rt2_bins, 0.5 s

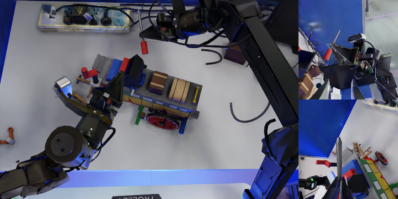R 397 -29 279, 11 84 -53, 44 -52 -73, 5. L 266 30 308, 90 -44 1, -9 -17 98, 30. Camera -4 10 856, 38 -7 -92, -4 -100 6

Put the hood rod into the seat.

0 106 138 148 163 154 136 255 129 119 123 128 113 131 166
